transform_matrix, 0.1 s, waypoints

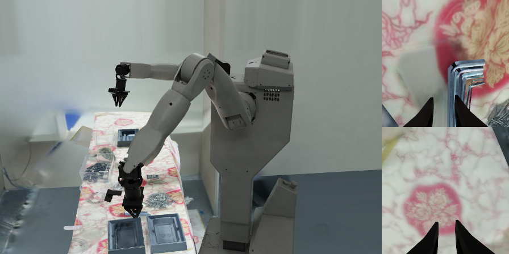R 752 -253 127, 12 19 -97, 98 -15 9, 18. L 317 706 15, 3 -22 -97, 16 -96 23, 23. Base. Head 22 56. Camera -176 2013 866, 20 -92 -34, -98 -21 0
right matrix: 0.133 0.984 0.115 0.752 0.970 -0.153 0.190 -0.253 0.205 0.086 -0.975 0.127; gripper: 0.018
left matrix: 0.987 0.161 0.029 0.317 0.163 -0.961 -0.224 0.706 -0.008 0.226 -0.974 0.015; gripper: 0.023
base: 0.000 0.000 0.000
head: 0.380 0.983

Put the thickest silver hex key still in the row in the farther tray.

right matrix: 0.139 0.983 0.122 0.751 0.968 -0.161 0.195 -0.253 0.211 0.090 -0.973 0.127; gripper: 0.019
left matrix: 0.987 0.157 0.038 0.317 0.161 -0.964 -0.211 0.706 0.003 0.214 -0.977 0.014; gripper: 0.024
